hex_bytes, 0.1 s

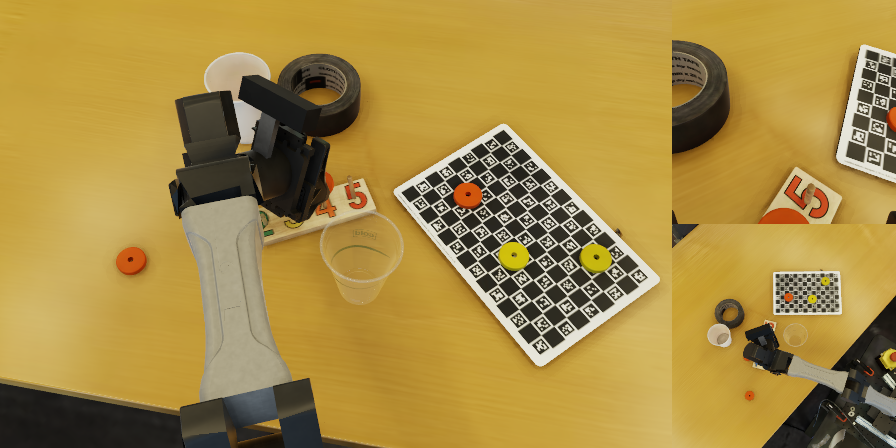R -36 689 454, 57 56 60, 77 -12 -62, 33. Camera 755, -1 86 51, 100 1 0

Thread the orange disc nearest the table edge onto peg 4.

7F97FE805800800800FFF
